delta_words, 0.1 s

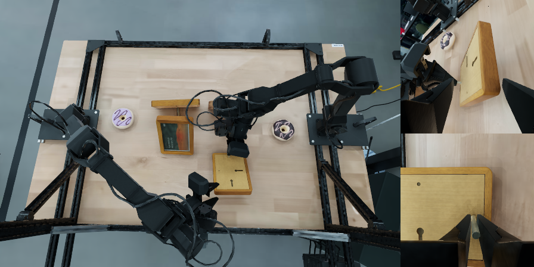R 97 838 194, -26 77 -58, 0 60 80, 6. L 39 759 51, 73 50 47, -1 69 -73, 51. Camera 884, -1 95 30, 100 1 0

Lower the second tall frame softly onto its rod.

R down 1 away 4 tipnear 5 close 6 L right 0 open 1
